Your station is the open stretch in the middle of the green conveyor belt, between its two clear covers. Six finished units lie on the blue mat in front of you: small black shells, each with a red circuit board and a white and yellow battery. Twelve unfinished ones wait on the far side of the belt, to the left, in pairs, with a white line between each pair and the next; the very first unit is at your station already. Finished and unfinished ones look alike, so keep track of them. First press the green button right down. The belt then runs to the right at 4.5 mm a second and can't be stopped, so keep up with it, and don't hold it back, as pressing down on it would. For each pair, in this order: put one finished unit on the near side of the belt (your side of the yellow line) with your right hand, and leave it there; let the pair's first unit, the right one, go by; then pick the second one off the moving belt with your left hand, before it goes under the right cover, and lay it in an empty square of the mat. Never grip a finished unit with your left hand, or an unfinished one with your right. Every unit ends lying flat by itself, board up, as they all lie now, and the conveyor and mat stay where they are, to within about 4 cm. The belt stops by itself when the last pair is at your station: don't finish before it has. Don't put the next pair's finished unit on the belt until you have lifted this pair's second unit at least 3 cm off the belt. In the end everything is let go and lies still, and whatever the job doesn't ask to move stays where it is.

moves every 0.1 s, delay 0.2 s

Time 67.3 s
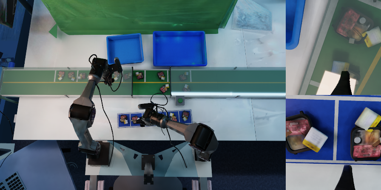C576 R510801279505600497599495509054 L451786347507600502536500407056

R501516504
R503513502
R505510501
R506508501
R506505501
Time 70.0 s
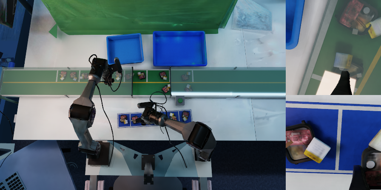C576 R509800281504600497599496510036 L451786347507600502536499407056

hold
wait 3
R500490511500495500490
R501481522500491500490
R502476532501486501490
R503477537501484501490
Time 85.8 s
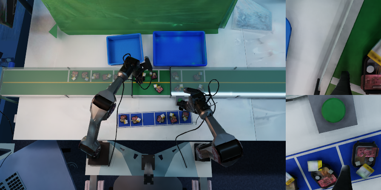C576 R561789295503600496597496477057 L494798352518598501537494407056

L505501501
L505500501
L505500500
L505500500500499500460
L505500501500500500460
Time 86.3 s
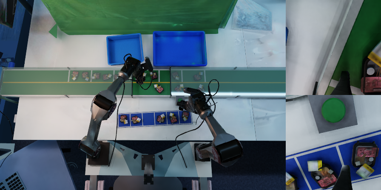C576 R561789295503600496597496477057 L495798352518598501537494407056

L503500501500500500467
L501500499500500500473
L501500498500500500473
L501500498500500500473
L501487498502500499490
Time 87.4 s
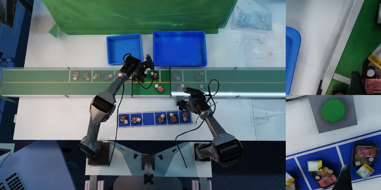C576 R561789295503600496597496477057 L498788353523597508537499407037

L498496497
L499496498
L498496498
L499496498
L499497499
hold
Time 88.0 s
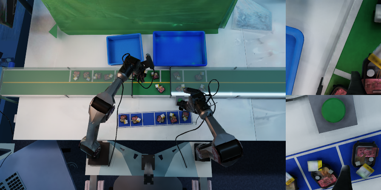C576 R561789295503600496597496477057 L498787353523597508537499407037

hold
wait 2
L502500486499497501490
L504500472498493501490
L507500461498490501490
L510499460499490501490
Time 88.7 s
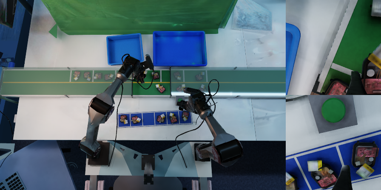C576 R561789295503600496597496477057 L497787346522598505541496409037

L510499460500489501490
L507499475501492501490
L507500475501492501490
L507500472501491501490
L508500464501490501490
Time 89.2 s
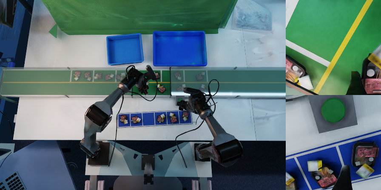C576 R561789295503600496597496477057 L500786332519598505551494414037

L508499474501493500490
L508499474501492500490
L508500471501491500490
L508500463501490501490
L507500474502493500490
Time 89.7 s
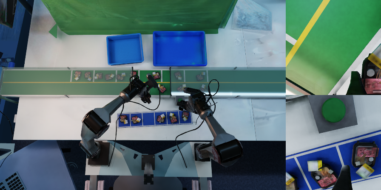C576 R561789295503600496597496477057 L502786316516598506562494422037

L507504474502493500490
L508508472502492500490
L509511465501490500490
L508508475501492500490
L508510476502492499490
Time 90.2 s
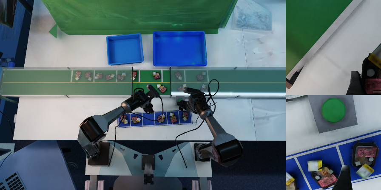C576 R561789295503600496597496477057 L504788303514599507569495428037

L508514473502492499490
L509517470502492499490
L507512479502494499490
L506514488502496499490
L505517494502498499490
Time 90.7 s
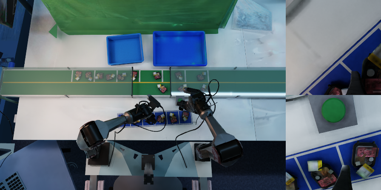C576 R561789295503600496597496477057 L505793291512599508577496436037

L505519496
L504518497502499500490
L503518499
L503517500
L503516501
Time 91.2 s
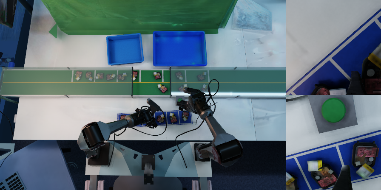C576 R561789295503600496597496477057 L506798289513599510579496439037

L502515501
L502514501
L502514501
L502512502
L502511502
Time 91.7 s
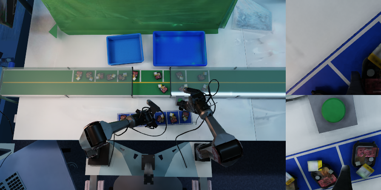C576 R561789295503600496597496477057 L506801288513599510579496439037

L502509501501501500516
L501507501501501500516
L501506501501501501513
L501506501
L502506501
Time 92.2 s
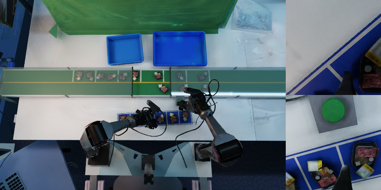C576 R561789295503600496597496477057 L506803288514599510579495439052

L502504501
L502502501
L502501501
hold
hold
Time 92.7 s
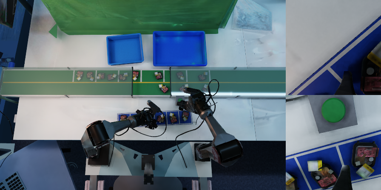C576 R561789295503600496597496477057 L506804289512599511579497438052

hold
hold
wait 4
L498486500
L496473499
L489465507499504501500
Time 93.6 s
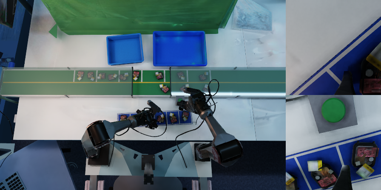C576 R561789295503600496597496477057 L507804289513599511579497438052

L482462515499507503500
L478464521498510504500
L473470525498511504500
L471475527498513503500
L469479528498514503500
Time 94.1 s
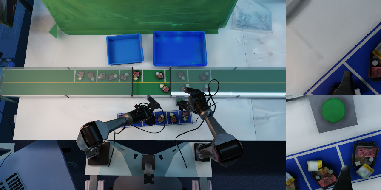C576 R561789295503600496597496477057 L501791297510599509572499430052

R493502497 L469485529499515502500
R486503494 L468490529499516502500
R480505491 L467493530500516502500
R473507489 L467494530500516502500
R467508487 L467494531500516502500
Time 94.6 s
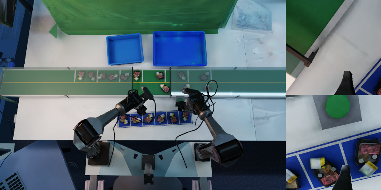C576 R558790293503600496597496477057 L490787308508599507558501418052

R464509486 L468495530499516502500
R464511485 L468497530498516502500
R464512485 L467499529498516502500
R464512485 L467500529498516502500
R464511486 L467500529498517502500
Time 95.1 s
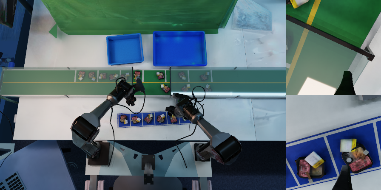C576 R543793286502600496597497476057 L477786324508600506537503407052

R463510488 L468499529498517502500
R462509490 L468500528497516501500
R468507493 L469500526497515501500
R476506496 L472500523497514501500
R483504498 L477500518498512501500
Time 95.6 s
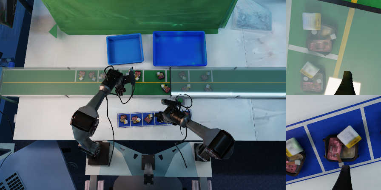C576 R530796279503600495597496476057 L465786337506600504516503401052

R486504499 L481500514498510500500
R488503500 L486500509498508500500
R492503502 L488500507497506500500
R494502503 L490500505497505500500
R496501503 L491500504497504500500
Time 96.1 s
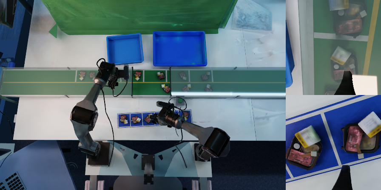C576 R526797278503600495597496475057 L458786344505600504504504400052

R496501503 L491500502498503499500
R496501503 L492500502498503499500
R497501503 L492500502498503499500
R497501503 L493500502498503500500
R498501502 L495500500497502500500
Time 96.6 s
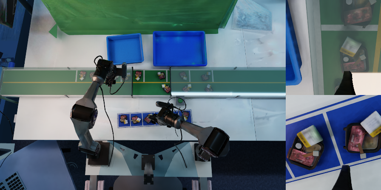C576 R525798278503600496597496476057 L456786347505600503500504400052

L496500498
L497500496
L497500496
L497500496
L497500496
